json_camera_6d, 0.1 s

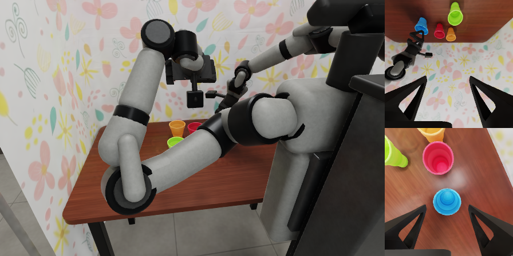R 131 -37 964, -29 75 59, 41 -47 79, 89. L -12 -146 649, -12 15 98, -99 7 -14, 89. Camera 586, 0 -86 -51
{"right": {"position": [0.131, -0.037, 0.964], "rotation": [-0.866, -0.470, 0.171, 0.408, -0.466, 0.785], "gripper": 0.089}, "left": {"position": [-0.012, -0.146, 0.649], "rotation": [0.086, 0.986, -0.143, -0.989, 0.067, -0.136], "gripper": 0.089}}

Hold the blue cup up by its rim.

{"right": {"position": [0.129, -0.032, 0.965], "rotation": [-0.868, -0.466, 0.172, 0.407, -0.469, 0.783], "gripper": 0.089}, "left": {"position": [-0.012, -0.146, 0.649], "rotation": [0.086, 0.986, -0.143, -0.989, 0.067, -0.136], "gripper": 0.089}}
